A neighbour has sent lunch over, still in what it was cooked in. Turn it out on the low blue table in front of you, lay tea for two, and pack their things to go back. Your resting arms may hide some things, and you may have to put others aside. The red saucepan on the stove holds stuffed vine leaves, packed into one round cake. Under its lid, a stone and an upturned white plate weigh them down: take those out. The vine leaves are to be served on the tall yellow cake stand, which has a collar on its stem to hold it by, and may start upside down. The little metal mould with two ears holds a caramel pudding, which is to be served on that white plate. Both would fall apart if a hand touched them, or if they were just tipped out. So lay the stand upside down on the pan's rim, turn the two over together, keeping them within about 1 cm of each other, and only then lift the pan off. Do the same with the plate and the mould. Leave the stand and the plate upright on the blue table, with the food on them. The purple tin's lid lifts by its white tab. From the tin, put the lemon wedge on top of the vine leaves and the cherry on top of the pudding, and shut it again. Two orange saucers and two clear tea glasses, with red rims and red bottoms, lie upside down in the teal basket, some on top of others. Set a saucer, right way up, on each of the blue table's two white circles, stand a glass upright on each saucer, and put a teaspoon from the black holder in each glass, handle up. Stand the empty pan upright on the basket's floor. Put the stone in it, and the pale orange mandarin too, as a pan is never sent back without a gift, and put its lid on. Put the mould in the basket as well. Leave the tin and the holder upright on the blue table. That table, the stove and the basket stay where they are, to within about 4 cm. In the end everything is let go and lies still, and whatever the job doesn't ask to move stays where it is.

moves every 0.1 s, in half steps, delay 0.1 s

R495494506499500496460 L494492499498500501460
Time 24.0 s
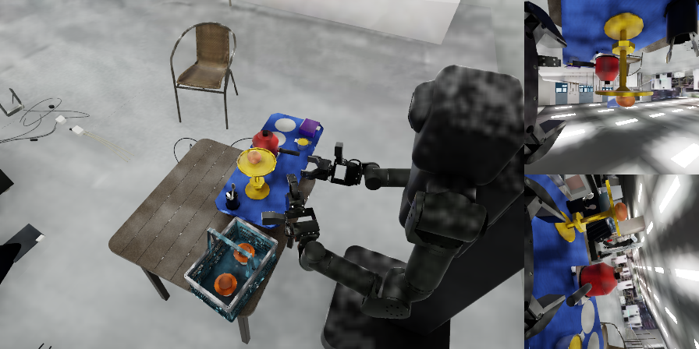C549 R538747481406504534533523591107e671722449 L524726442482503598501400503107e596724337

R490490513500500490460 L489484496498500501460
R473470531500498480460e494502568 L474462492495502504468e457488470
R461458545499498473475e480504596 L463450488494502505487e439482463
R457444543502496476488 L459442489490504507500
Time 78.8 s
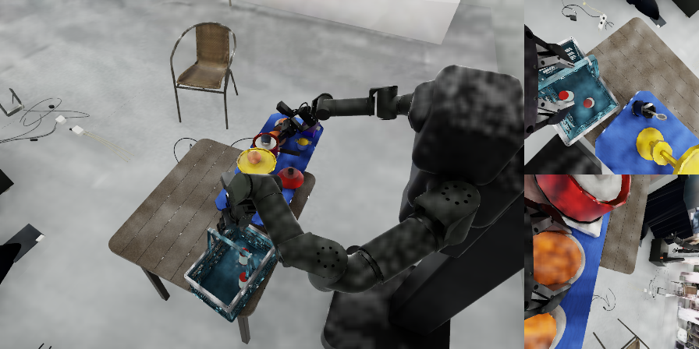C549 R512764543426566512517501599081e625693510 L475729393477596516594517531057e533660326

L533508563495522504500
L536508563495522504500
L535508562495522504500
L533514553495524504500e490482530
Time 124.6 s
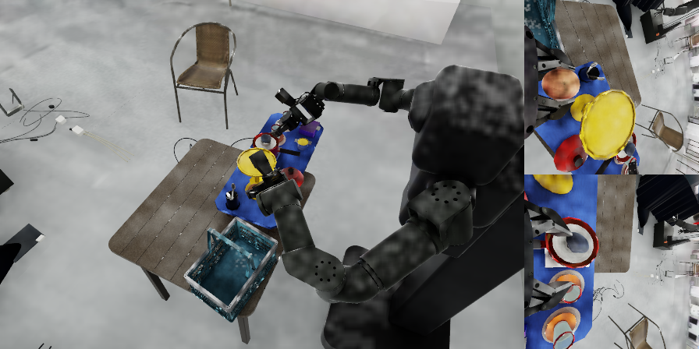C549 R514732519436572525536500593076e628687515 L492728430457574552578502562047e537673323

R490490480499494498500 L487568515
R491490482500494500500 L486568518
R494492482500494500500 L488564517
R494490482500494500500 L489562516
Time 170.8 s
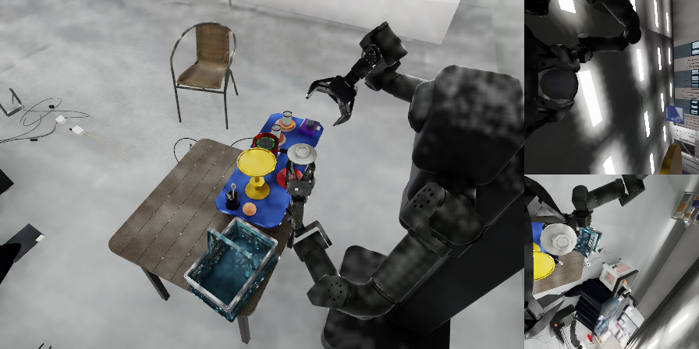C549 R539648439430545444429449549107e613662519 L532686436510436576401499513052e558703323

R503484520519480528500 L501482532500512500490
R503492523518482527500 L501482532501512502490
R505506524517482525500 L501482532501514502490
R504512525518482527500 L500484533500514500490
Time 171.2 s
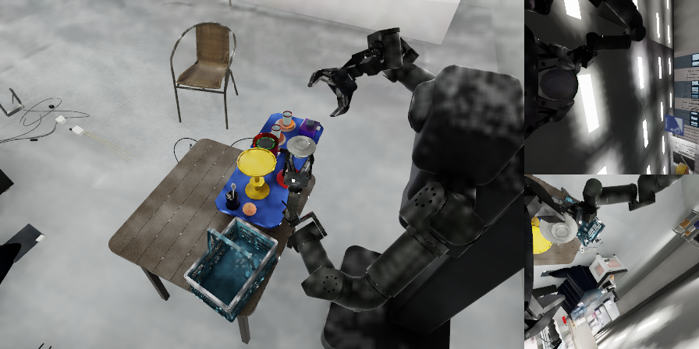C549 R539643444429536439439426529107e631659526 L532683443518436575403499523052e555703329

R504520525517484525500 L501484532500512500490
R502520526517484525500 L501482532500512500490
R502518526515484526500 L501482532500512500490
R501516527515486526500 L501482532501514502490
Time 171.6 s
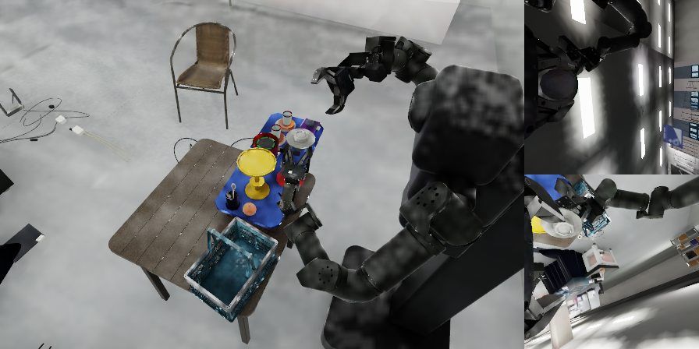C549 R540644449430528435454412511107e644660528 L532680449525436573405499531052e552702334

R501516527515488529500 L501484532501514502490
R501514527515486529500 L501482532500512500490
R501516527515486529500 L502482529502512499490
R499512528515488529500 L501484527502512499490
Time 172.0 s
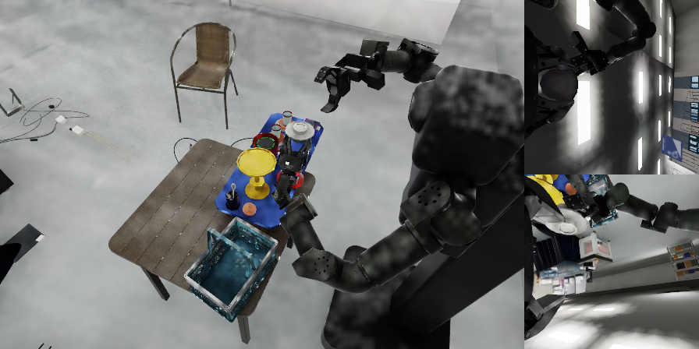C549 R540646454431520430475403497107e650661528 L533677454531436570408499540052e549701340

R501514527515490529500 L501488524500510500490
R501512527514490532500 L500488520501508502490
R501510527514490532500 L499488518501506502490
R502508529513492530500 L499488518500506500490
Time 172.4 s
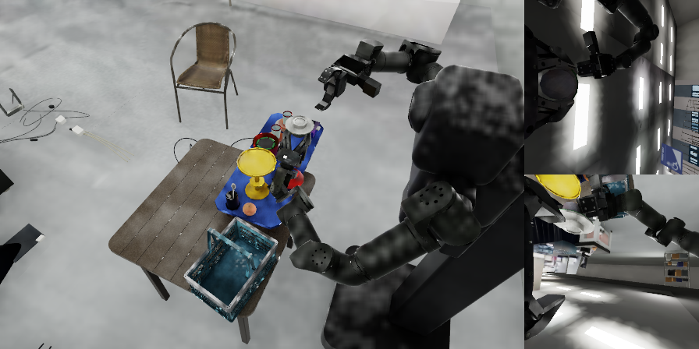C549 R540647459433512427499401484107e653662528 L533675459536436568411498545052e548700345

R503508528514492532500 L501488517500508500490
R502508526514492532500e500514497 L501488517500508500490
R501508527513492533500e500516497 L499488516
R501506524511492534500 L500490513502504499490
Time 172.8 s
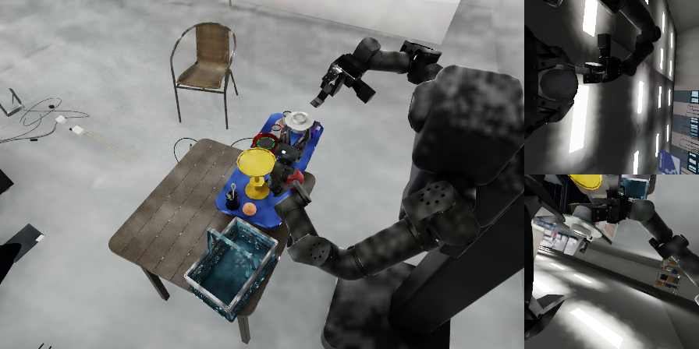C549 R541649464435505424521405475107e654663528 L533674461538436567413499549052e547699348

R501506524511494534500 L499494506
R503506523511494534500 L500496503
R503508523513496533500
R503506523511496534500
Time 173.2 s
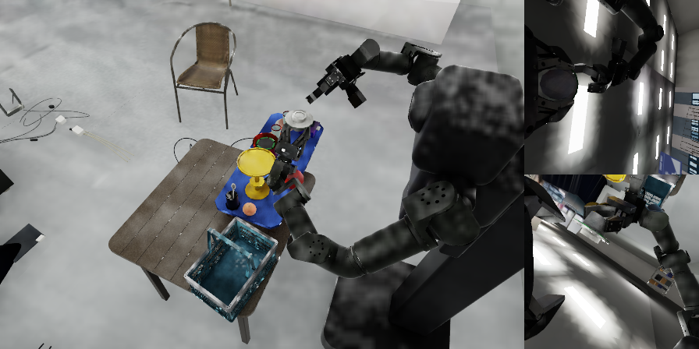C549 R542650469438495421548419467107e655665528 L533673462539436566413499550052e547699350

R504506525511498534500
R504508525511498534500
R502516516511498534500
R498522511510500536500
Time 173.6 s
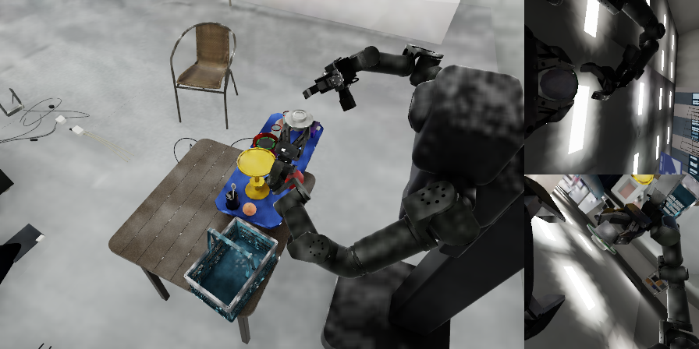C549 R542651474441488420566435462107e657666527 L533673462539436566414499550052e547698350

R496532501508500534500
R495540494508500534500
R493546488507500535500e490564480
R490550487505502534500e485572474
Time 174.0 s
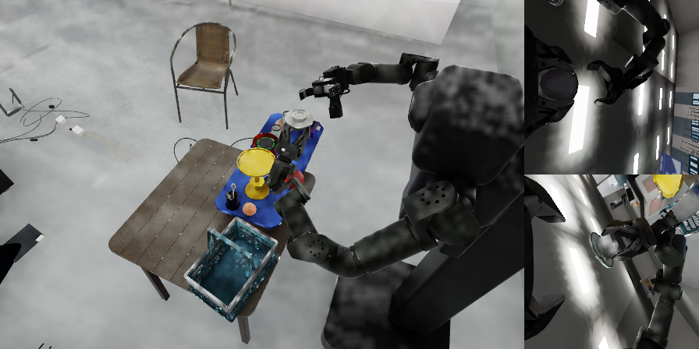C549 R541657475445479419580459457107e657673525 L533673462539436566414499550052e547698350

R489548488504504535500
R490546490504504535500
R490542487504504532500
R489536486503504530500
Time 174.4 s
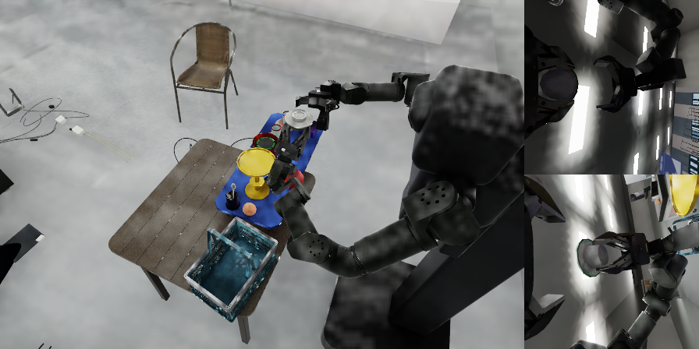C549 R540666473450470419586483452107e653686520 L533673462539436566414499550052e547698350

R491526484501502524500
R491520484502502519500
R491508484500502510500
R488502481
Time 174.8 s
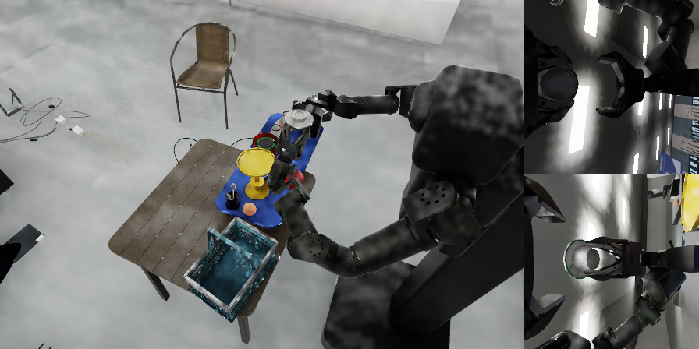C549 R538671470453464420586499450107e649695514 L533673462539436566414499550052e547698350

R495500486
R496498488
R495498486
R493496485
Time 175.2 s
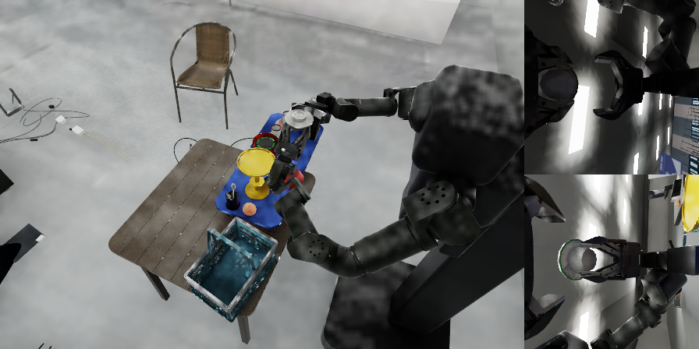C549 R536671468453464420586499449107e648696513 L533673462539436566414499550052e547698350

R493494485
R493492485
R495494486
R497496490
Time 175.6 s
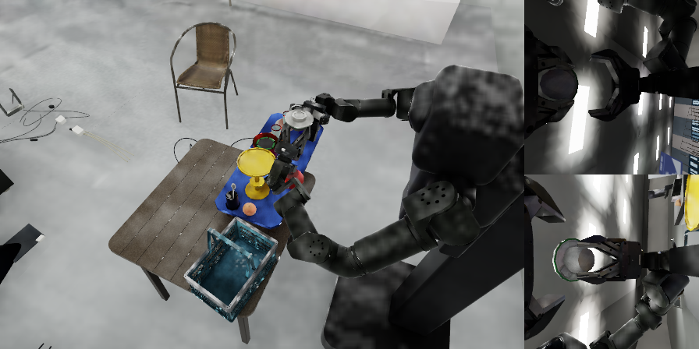C549 R535671466453463420586499449107e646696513 L533673462539436566414499550052e547698350

R500498493
R501498494
R499498496
hold
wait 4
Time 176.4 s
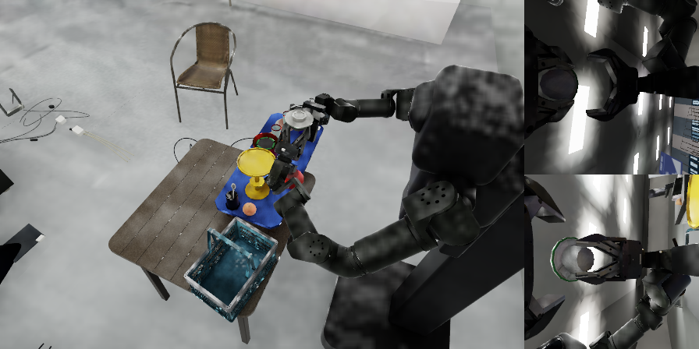C549 R535670465453463420586499450107e646697513 L533673462539436566414499550052e547698350

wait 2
R499498496
R496496491
R491490482
R487486473
R487486473
R488486474
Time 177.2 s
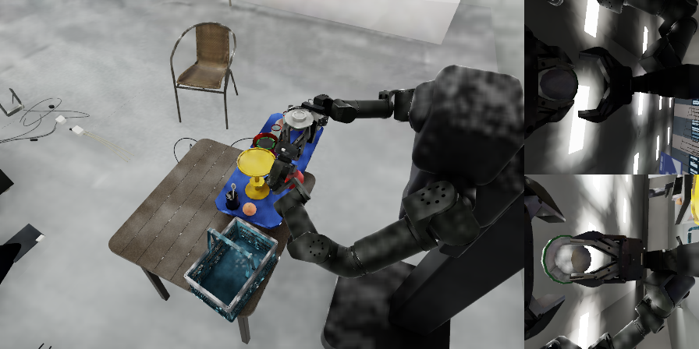C549 R532668460453463420586499450107e643697512 L533673462539436566414499550052e547698350

R489488478503500500500
R490490480
R492490483
R493492485
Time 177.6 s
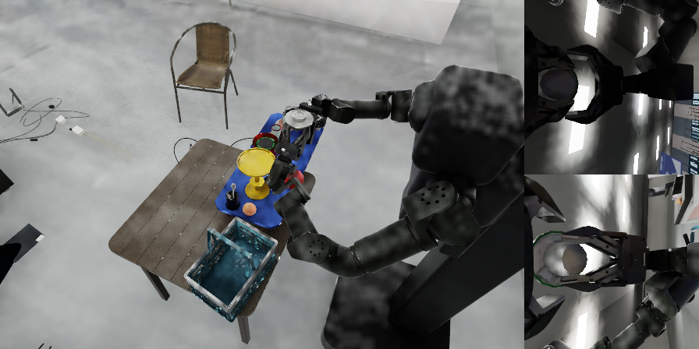C549 R530666456453464419586499450107e640698511 L533673462539436566414499550052e547698350

R495492486
R493492488
R496494491
R496494491
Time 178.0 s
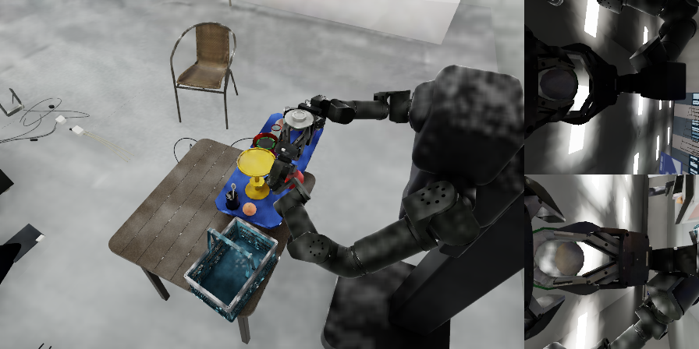C549 R529665454453464419586499450107e639698511 L533673462539436566414499550052e547698350

R494496489
R497496490
R498496494
R498496494
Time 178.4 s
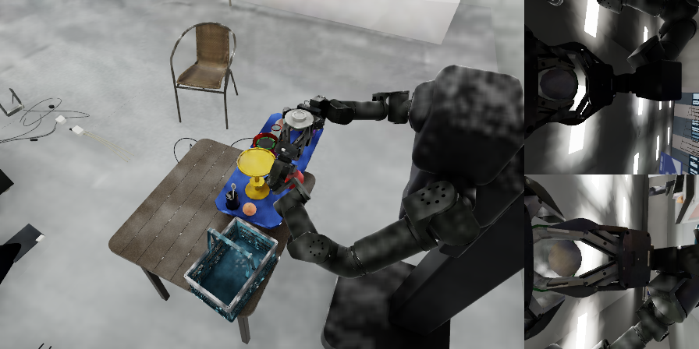C549 R528665453453464419586499450107e637698510 L533673462539436566414499550052e547698350

R498498497500500500460
R500500497500498500460
R500500500500500500460
R500500500500500500460
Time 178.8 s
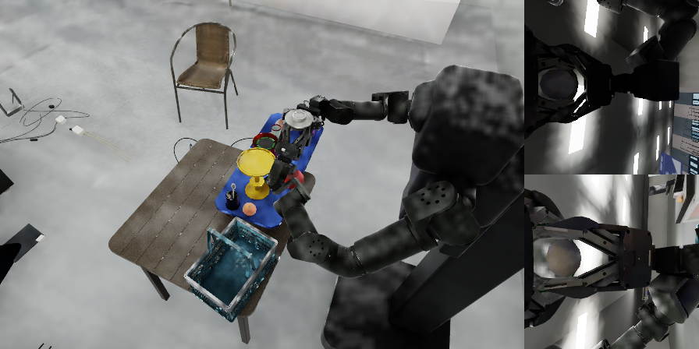C549 R528664452453464419587500450095e637698510 L533673462539436566414499550052e547698350

R500500500500500500460
R500500500500500500460
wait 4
R500500500495500494490 L502500499495500494490
R498500501490500487490 L502502499490500487490
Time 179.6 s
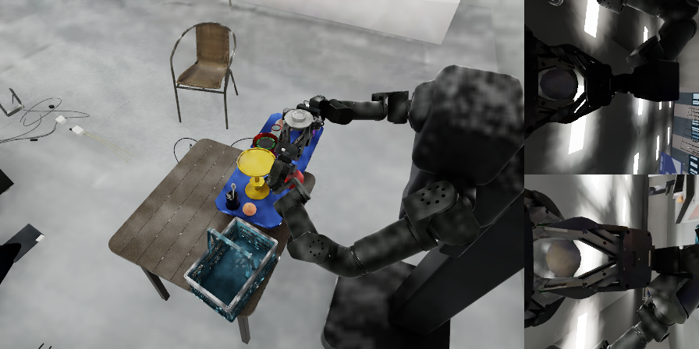C549 R527664452453464420587498450095e637698510 L533673463538436567413501550052e547698349

R498504504485500477490 L505504496486500478490
R496506505481500469490 L505506496481500469490
R498508504482500466490 L506504495479502466490
R498508504482500466490 L507504492479502469490
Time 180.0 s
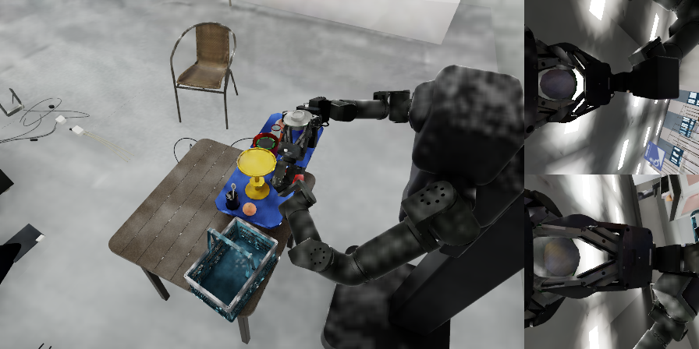C549 R526664453446464424584477451095e639698511 L533673463527438573415521549052e547698342

R498508504480498467490 L507502492479500469490
R498508504480500467490 L505502494480500467490
R498508504480500467490 L506502495480500467490
R498508504480500467490 L506500495480500467490
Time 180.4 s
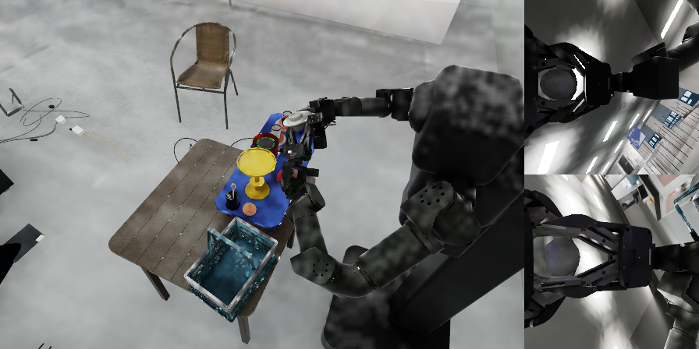C549 R525665454438466429576451457095e641696512 L534673462513445583424548544052e547696333

R498508504480500467490 L505498494479502469490
R500508503480500467490 L505498494479502469490
R501508504480500467490 L504496495480500470490
R501508504480500467490 L504494495481500469490
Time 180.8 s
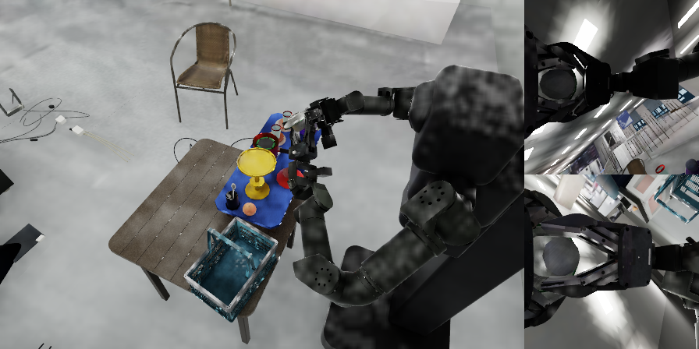C549 R524666454430472434561428466095e643695513 L534674462502457590438571535052e547693327

R500508503480500467490 L504494495481500469490
R500508503480500467490 L501492494481500469490
R500508503480498467490 L501492494480500470490
R500508503481498469490 L499492496480500470490
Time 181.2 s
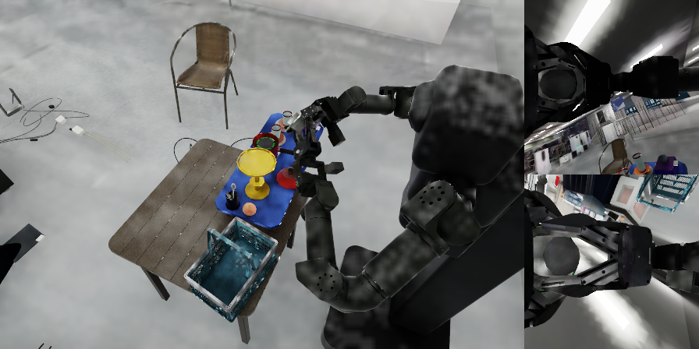C549 R523668455424481438539410481095e644695514 L535674462492474596460589521052e546690322

R500506503481500469490 L499490496481500469490
R501504502480500467490 L499488498481500469490
R501506502480500467490 L499490498480498470490
R502506499480500467490 L498490497480498470490
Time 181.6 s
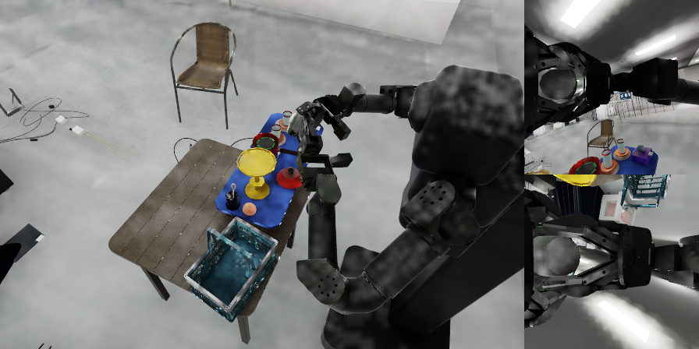C549 R522670456421491440516401495095e645695514 L535673462488492599483598506052e545687321

R502506499480500467490e501508494 L498490497481500469490
R503506500480500470490e500510493 L496488498481500469490
R502504499477500470490 L494488499480498470490
R502504499479500469490 L496488501481498472490
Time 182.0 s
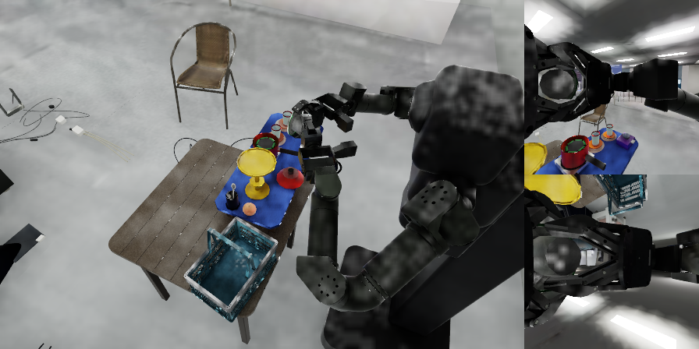C549 R522672456419500441495400508095e645695514 L536673461488508599504600492052e544685322

R503504498479500469490 L496488501483500471490
R503502498479500469490 L494488502481500469490
R502500496479498469490 L492488503481498469490
R500500497480498470490 L492488503481498469490
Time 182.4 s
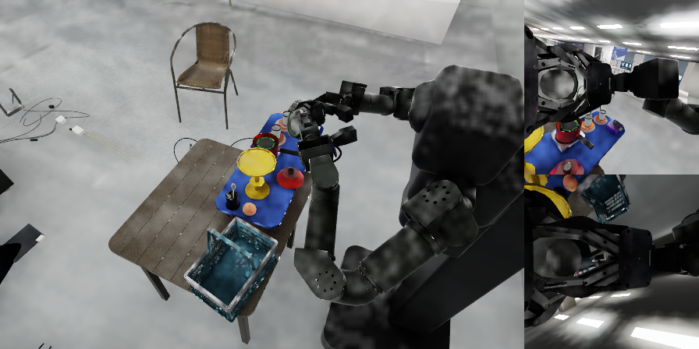C549 R522674457421511440468408525095e643696513 L535672462493527596530592476052e541683327

R502500499480500470490 L492490503481500469490
R503498498480500470490 L492490503481500469490
R503498498479500469490 L492490503481498469490
R502498499479500469490 L492490503480498470490
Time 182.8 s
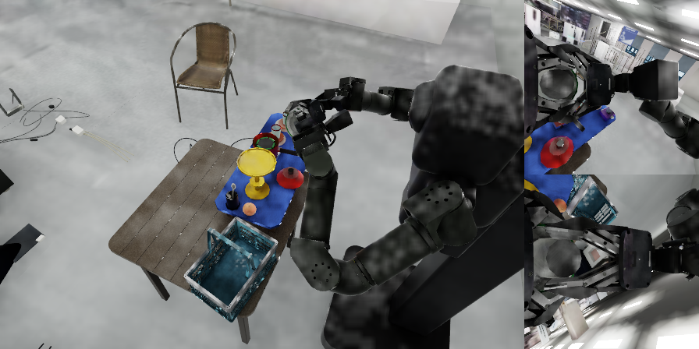C549 R522676456424519438451421536095e641696512 L535672462501540591548580464052e538682332

R502498499480500470490 L491492504480500470490
R502496499480500470490 L491492504481500469490
R502496499479500469490 L491494504480498467490
R502496499480500470490 L492494506480498467490
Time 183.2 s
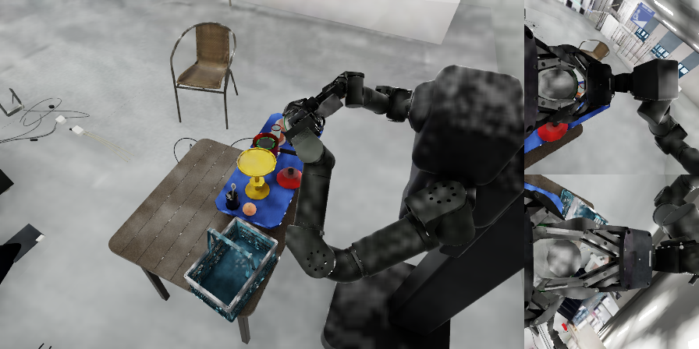C549 R523677456429527435434442547095e636696511 L534671462512553584565560453052e535679340

R502496499480500470490 L492494506479498469490
R502496499479500469490 L492496506479500469490
R502494499479500469490 L492496506481500469490
R500494500480500470490 L489496506481498469490
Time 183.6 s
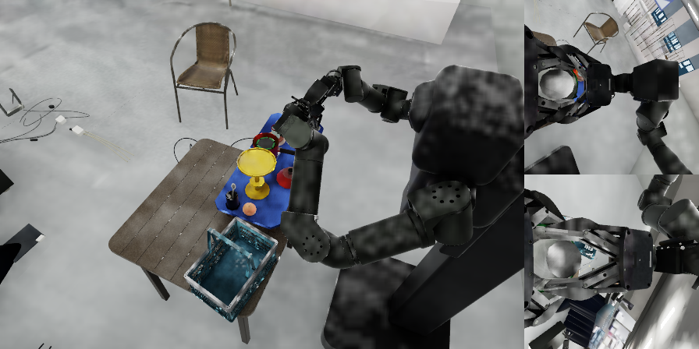C549 R524678455438534429422470555095e629696510 L533671463527561574577532445052e533673349

R500496500480500470490 L491498504479498469490e490464533
R500496500479500469490 L492498506479500469490e491460534
R501496502482500476490 L494500505483500475490
R501494502487500483490 L495502504488500481490
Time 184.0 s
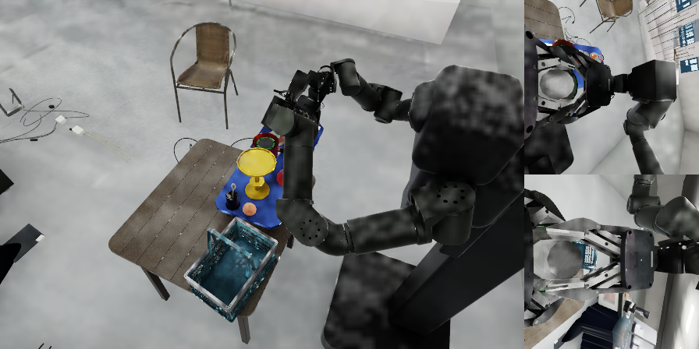C549 R524679455445536425418493557095e624695509 L532670464539563567582510443052e531668355

R500496500493500490490 L498504501493500490490
R498494501
hold
L500504500
